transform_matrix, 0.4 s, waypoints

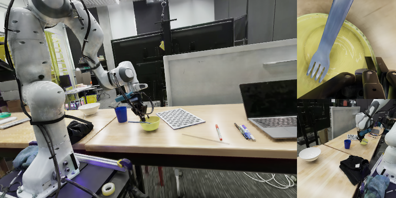R 374 -233 48, -10 -25 -96, 40 88 -27, 6. Camera -380 -594 367, 90 37 -23, 35 -93 -12
matrix: -0.910 0.403 -0.097 0.374 0.415 0.876 -0.248 -0.233 -0.015 -0.266 -0.964 0.048; gripper: 0.006

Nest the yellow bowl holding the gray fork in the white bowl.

matrix: -0.911 0.399 -0.102 0.372 0.412 0.879 -0.240 -0.231 -0.006 -0.260 -0.966 0.107; gripper: 0.000
